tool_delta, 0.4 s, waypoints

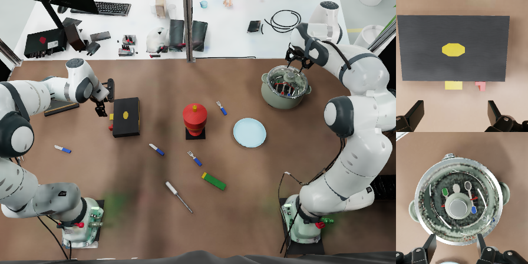R 501 933 819, 1 100 0, 86 -1 -51, 60. L -495 1063 652, 0 100 -1, 14 -1 -99, 88. Camera 1208, 0 90 44, 100 0 0

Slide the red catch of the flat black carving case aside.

R500499500500500500501 L500500510501500503500
